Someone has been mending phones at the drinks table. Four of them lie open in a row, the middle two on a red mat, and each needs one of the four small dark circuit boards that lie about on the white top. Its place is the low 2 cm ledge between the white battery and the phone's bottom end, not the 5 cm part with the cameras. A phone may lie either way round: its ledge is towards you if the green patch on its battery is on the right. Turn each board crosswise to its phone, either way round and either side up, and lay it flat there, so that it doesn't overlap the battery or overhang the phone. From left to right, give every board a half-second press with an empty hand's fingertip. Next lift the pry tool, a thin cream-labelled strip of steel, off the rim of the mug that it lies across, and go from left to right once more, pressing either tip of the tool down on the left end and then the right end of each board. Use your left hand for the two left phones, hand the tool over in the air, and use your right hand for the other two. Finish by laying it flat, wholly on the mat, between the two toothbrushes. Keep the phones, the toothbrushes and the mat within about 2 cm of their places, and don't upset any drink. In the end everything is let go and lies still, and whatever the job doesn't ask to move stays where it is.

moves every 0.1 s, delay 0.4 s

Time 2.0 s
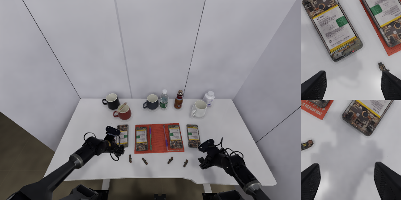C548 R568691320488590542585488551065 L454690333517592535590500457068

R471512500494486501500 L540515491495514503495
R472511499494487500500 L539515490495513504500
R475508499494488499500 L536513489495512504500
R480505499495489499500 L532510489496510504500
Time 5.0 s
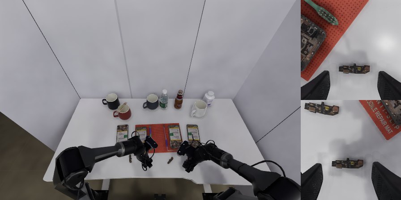C548 R547704317479597512558503582059 L489704321510599508563500423059

R501503500 L500503500
R501503499 L500503500
R501503499 L500503500
R502503499 L500503499
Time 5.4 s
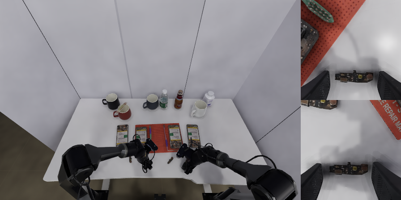C548 R547711317479597511558503581059 L489711321510599508563500423059

R501502499 L499503499
R501502499 L499502499
R502502499500500500495 L499502499500501500495
R502501499500500500495 L499502499499501500495
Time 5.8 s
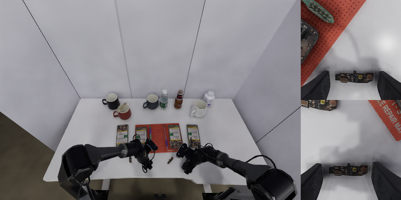C548 R547711317478597512558503581059 L489711321510599508564500423059

R502501500500500500491 L499502499499501500491
R502501500500500500491 L498501499499500501491
R502501500500500500491 L498501499499499501491
R502501500500500499491 L498501499499499501491
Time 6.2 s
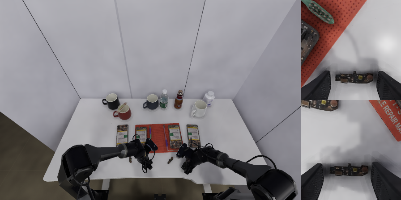C548 R547711317478597512558504582056 L490711321511599509563500423056

R502501500500500499491 L498501499499499501491
R502501500500500499495 L498501499499499501495
R502493501500500499495 L498493499499500501495
R501486502500500499495 L499485500499500501495
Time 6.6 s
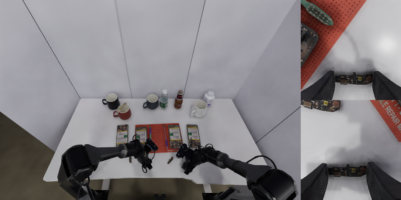C548 R546711316477597511558504581046 L490711321512599509563500422046

R503480507500507499506 L499479505499492501506
R503475512499515499500 L500473512499484500500
R506475525499520499500 L500471526501478498500
R509476535499521499500 L498472537501477498500
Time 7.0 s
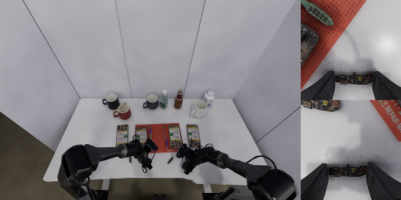C548 R546711316477597512558504581046 L490711321512599509563500422046

R508481531499516500500 L498477534502483498500
R509486532499515500500 L496482536502485499500
R511489535499515499500 L495485538501485499500
R511489537499515499500 L495486540501485499500
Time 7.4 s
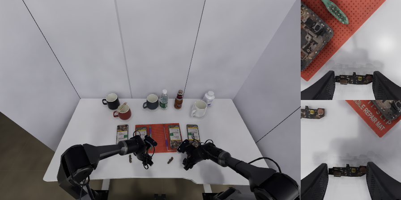C548 R548705321481597514570503572046 L488707324507599508574500433046

R512489539499516499500 L494487543501484499500
R513490540499516500500 L494488544501483499500
R512491539500516500500 L494489541501484499500
R513492540500516500500 L494490542502484499500
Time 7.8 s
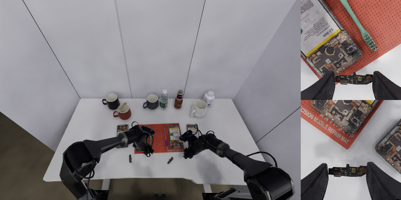C548 R552702332485597516581503559046 L488703336506599510585500447046

R513492541500516500500 L494490544502484499500
R513493539500516500500 L494491542502484499500
R513493539500516500500 L494492540502484499500
R513494541500517500500 L493493539502483500500
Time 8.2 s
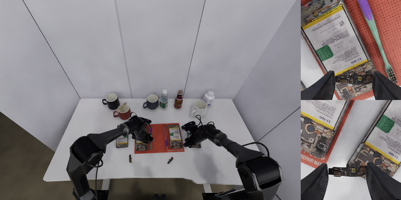C548 R556701345488598518590502544046 L485702350504599510593500464046

R513494539500516500500 L494493536502484500500
R512495535501515500500 L494494529503485500500
R510495529501514500500 L495495522503487500500
R508495525501512501500 L497495517503488499500
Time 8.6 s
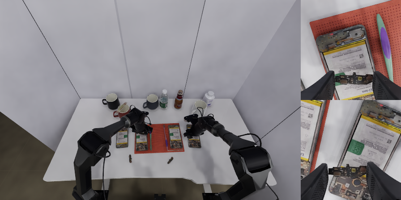C548 R561702358492598520596502528046 L484703362502599511598500481046

R507495521501510501500 L498493514503490499500
R506494516501508500500 L498492512503492500500
R505494513501508500500 L499491510503495500500
R505495511501509500500 L499490507503497500500
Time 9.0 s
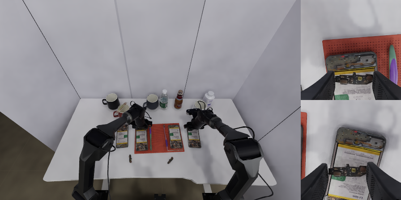C548 R565703368496597522599502512046 L483705370500599512600500497046

R504495511501509500500 L499489506
R504495511501509501500 L499489506
R504495511501509501500 L499489505
R504495510501508500500 L499489505
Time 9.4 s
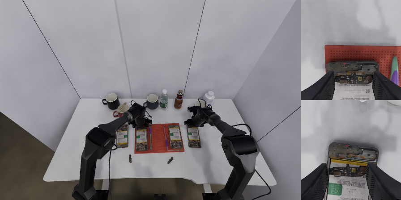C548 R566704373497597523600502504046 L483706373499599512600500505046

R503493508502506500500 L499490504
R502492506502504500500 L500491503
R501491505 L500493502
R500491505 L500495501
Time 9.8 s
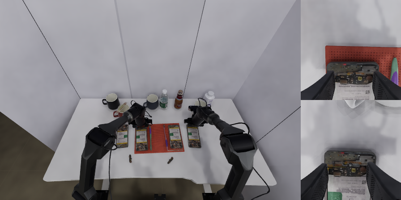C548 R567705375499597523600502495046 L482706373499599513600500505046

R500491505 L500498500
R500491505
R500492504
R500494502
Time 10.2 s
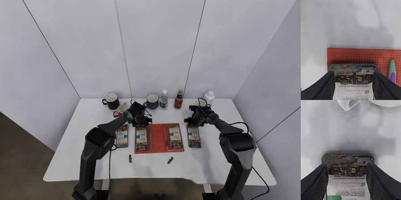C548 R568706376500597523600502491046 L482704374499599514600500506046

R500496500
R501498498
R500499499
R500499499
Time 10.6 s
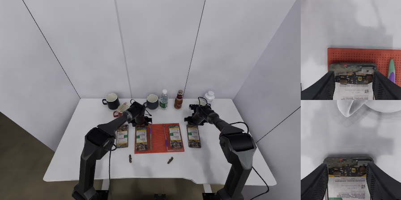C548 R568704377500597525600502490046 L482703374499599514600500506046

hold
hold
hold
hold
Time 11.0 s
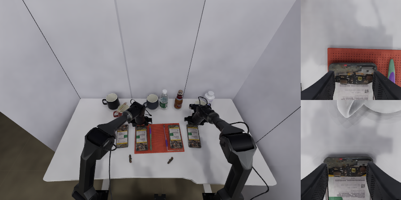C548 R568704377500597525599502490046 L482703374499599514600500506046

hold
R500510500 L500511500499501500500
R499520500499502500500 L499521499
R499521500 L499523499
R499519501 L500521500
R499512502 L501514501
R499507503 L501509501
R499505502 L501506501
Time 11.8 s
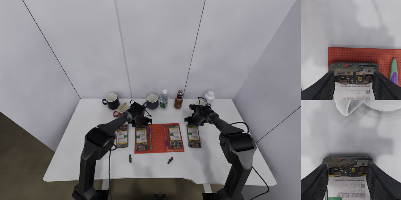C548 R568705377501597524599502489046 L482705373499599514600500506046

R499505502 L501506501
R499505502 L501506501
R499504502 L501506500
R500503501 L501505500
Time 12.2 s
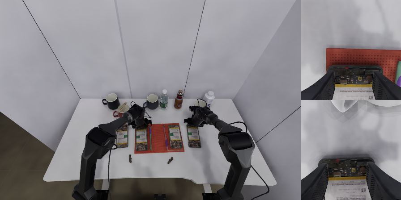C548 R568708377501597524599502488046 L482708373499599513600500506046

L500503500
hold
hold
R500499500500500500514 L500500500500501500514
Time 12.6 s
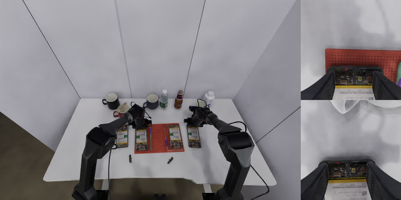C548 R568709377501597524599502488046 L482709373499599513600500506046

R500499500500500500512 L500500500500501500511
R500492499500500500506 L500493500500501500505
R501486499 L500486499
R497480493499493499500 L500482497499508501500
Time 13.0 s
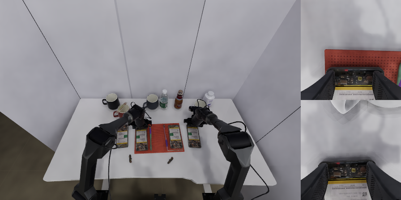C548 R568709377501597524599502488049 L482709373499599513600500505049

R492476488498487498500 L500479495498516502500
R484478478497483498500 L498479490498520502500
R477481470497483499500 L498481485498521502500
R477487469497486499500 L498484484498517501500
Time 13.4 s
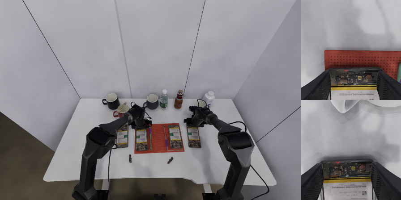C548 R568708377501597524599502488058 L482709373499599513600501503057

R476492465496487499500 L498488480498516501500
R475494463496487499500 L497490475498516501500
R474494461496486499500 L498491473498517501500
R474495460497486500500 L498492472498517501500
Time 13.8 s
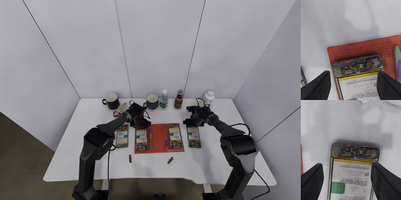C548 R565703373500597523600499503058 L481704372499599512599503485057

R474495459497486500500 L499492472498517501500
R475496460497487500500 L499492472499517500500
R474497461497486500500 L499493472499518500500
R474498461497486500500 L499494472499518499500
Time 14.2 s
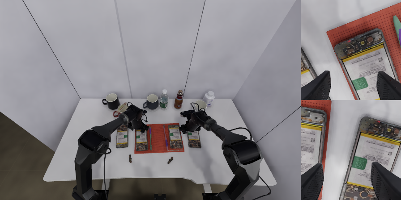C548 R555701361498598519598498520058 L478702364498600509594505465057

R475499461497486500500 L500495473499517499500
R475499461497487500500 L500496473499517499500
R475500460497487500500 L499496472499517499500
R475500461497487500500 L499496472499517499500
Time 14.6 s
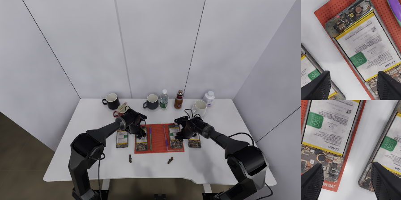C548 R547700349496598517594498535058 L475701355497600507585506448057

R476501461497486500500 L499497471499518500500
R476502461497486500500 L498498469499519500500
R479502466498488500500 L499498473499517499500
R483504472498487501500 L498499473499518499500
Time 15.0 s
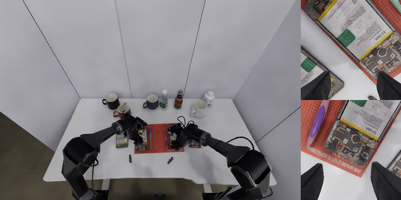C548 R539700339494599514588499548058 L473701348498600505575505434057

R486505478498488501500 L499500474499518499500
R488505483498488502500 L499500476499516499500
R492502489499492502500 L500500479499515499500
R495501493499496501500 L501500483499514498500
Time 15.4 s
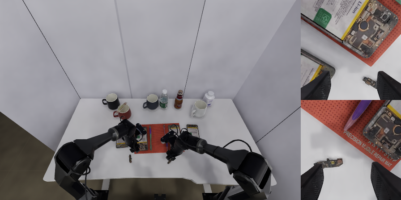C548 R530702327493599510577499563058 L470701337498600503559504419057

R497500496 L501500486499513498500
R498500497 L502500488499511498500
R499500498 L502499490499508499500
R499500498 L503500491499510499500
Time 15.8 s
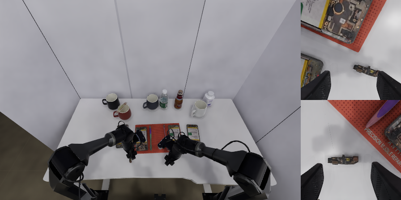C548 R527703322491599508570500572058 L469702330498600502543503410057

R499500498 L502501491499512499500
R499500498 L502502491499515499500
L502501492499512498500
L503500495499507498500
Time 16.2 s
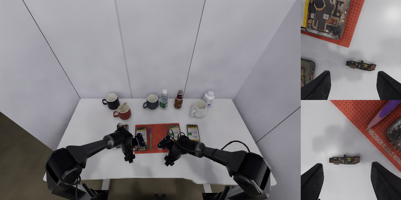C548 R527703322491599508569500572058 L468703327498600501532501405057

L504498496500503498500
L503498498
L503498498
L503497498
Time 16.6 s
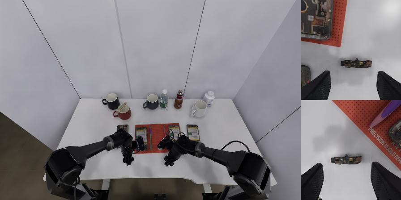C548 R526703322490599508569501572058 L467704325498600500520500402057

L503498498
L502499498
hold
hold
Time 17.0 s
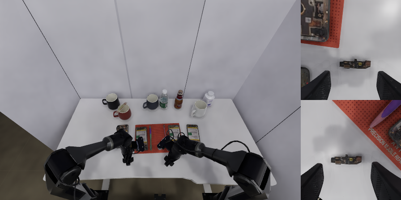C548 R526703322490599508569501572058 L467704325499600499517500402057

hold
hold
R500513499 L500513499
R499526497500499501500 L500525499
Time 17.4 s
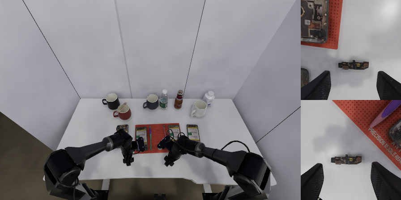C548 R526703322490599508569501572058 L468703324500600500517500401057

R498527498 L500527500
R497521500 L500523500
R497511502 L500513501
R498505502 L499507501
R498502502 L499504501
R499502501 L499504501
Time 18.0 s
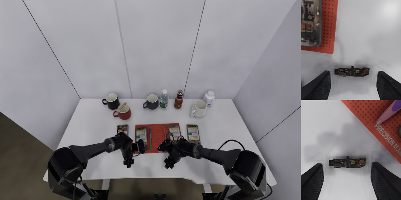C548 R527710320490599507569502573058 L468709324501600500517500401057

R499502501 L499504501
R499502501 L499504501
R499502501 L499502501
R499501501
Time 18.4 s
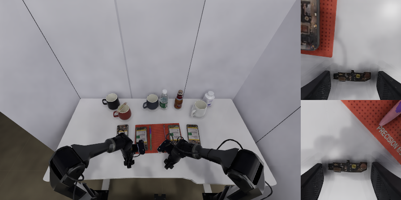C548 R526711320490599507568502573058 L468711324501600500517500401057

R500501501500500500495 L499501501499500501495
R500501500500500500495 L499500501499500501495
R501501501500500499491 L499500500499500501491
R501501501500500499491 L499500499499500501491
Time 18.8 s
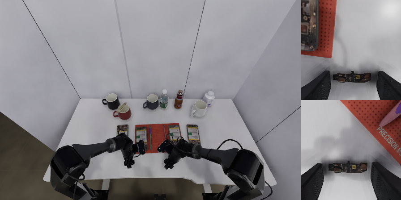C548 R526711321489599508568502573058 L468711324501600500517499401057

R501500501500500499491 L499500499500500500491
R502501501500500499491 L500500500500500500491
R502501501500500499495 L499500499500500500495
R502501501500500499495 L499500499500500500495
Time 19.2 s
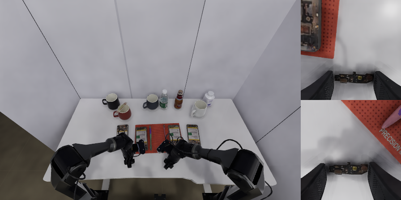C548 R525711320488599507568503573049 L469711324501600500517500402048

R502493502500500499495 L500493500500500500495
R501485502500500499506 L500485500500500500506
R502479508500507499500 L500483501500493500500
R503473513499513499500 L501482503501485499500
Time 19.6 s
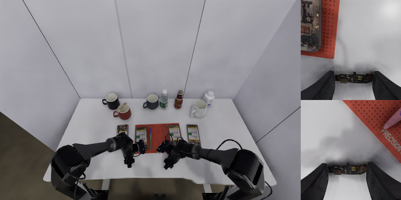C548 R525711320488599507568503573046 L469711324501600500517500402047

R504472525500517500500 L502484504501480499500
R506473534501518500500 L501485505501479499500
R505478532501515501500 L501486505502483498500
R506483534500513500500 L499486506502484498500
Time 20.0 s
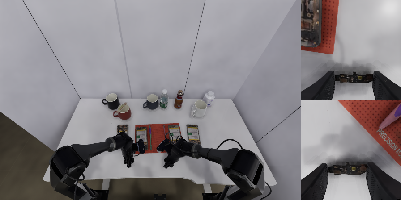C548 R526709321490599507571502571046 L468709324499600498521499402047

R507487537500513500500 L498486507502484498500
R507487538499513500500 L498486508502483498500
R507488540500514500500 L497486509502483498500
R507488541500514500500 L496487510502483498500
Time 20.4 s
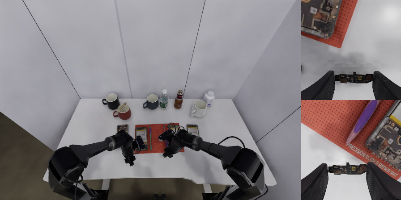C548 R527703332491599510583502556046 L468707325498600498539499408047

R507489540500514500500 L496487511501483498500
R508490540500514500500 L495488512501483498500
R508491541500514500500 L494488513502483498500
R508491540500513500500 L494489512502483498500
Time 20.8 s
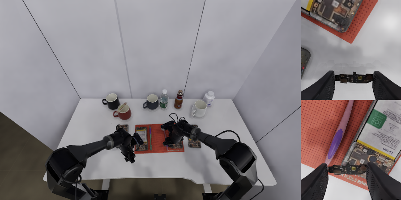C548 R530702345493599511590502544046 L466705326498600499555500416047

R508493540501514500500 L492490514501482498500
R508494541501515500500 L491491515501481498500
R507494534501513501500 L493492514501483498500
R506495528501515501500 L492494514501482499500
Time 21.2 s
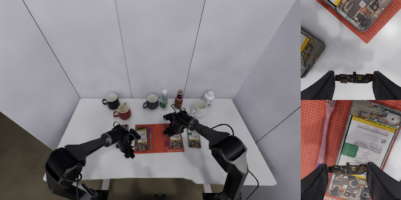C548 R533702359495599511596502529046 L464703330498600499569500427047

R505497524501517501500 L490496516501480499500
R503496515501513500500 L493496512501484499500
R502493507500507500500 L493497512501483498500
R501491502 L493497513501481498500
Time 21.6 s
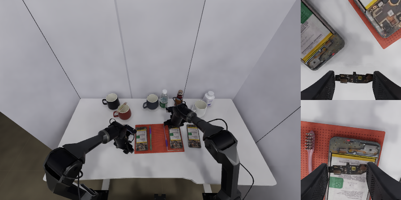C548 R535703372497599513599502513046 L460701334499600499582501442047

R500489500 L495497511501485498500
R500489500 L496498511501484499500
R500489500 L496499511501484499500
R500490500 L497498510501485499500
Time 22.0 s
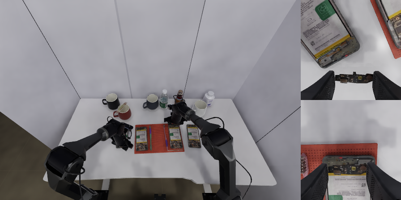C548 R537705377498599513600502501046 L457701338499600499591501458047

R500492500 L497499509502484499500
R499494500 L497499509502482498500
R499496501 L498499509502483498500
L499501508502481498500
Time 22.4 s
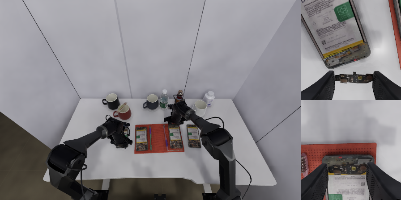C548 R537705377499599512600501500046 L455702340498600499597501474047

L500502508502479499500
L501500508502484498500
L502498506502491498500
L502497506503497498500
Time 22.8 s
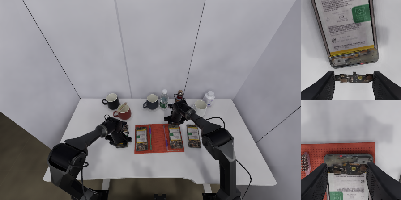C548 R537703377499599513600501500046 L453703341498600497600502492047

L503496506503498499500
L503496505503499499500
L502496505502499499500
L501496505
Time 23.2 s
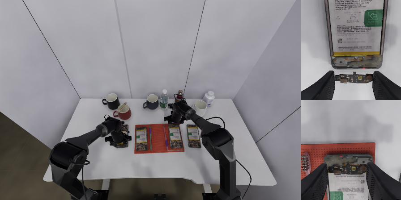C548 R537703377498599513600501500046 L453704342498600497600502506047

L501497504
L501498502
hold
hold
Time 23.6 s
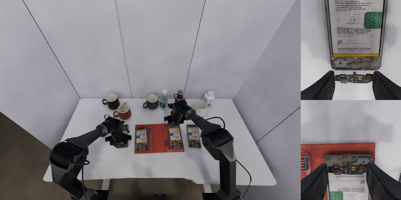C548 R537703377498599513600501500046 L453704343498600498600502508047

R500510499500501500500 L501509502501500499500
R500520498500502500500 L501520503502499499500
R500522498 L501522501
R500520499 L499520497
R500514500 L498512496
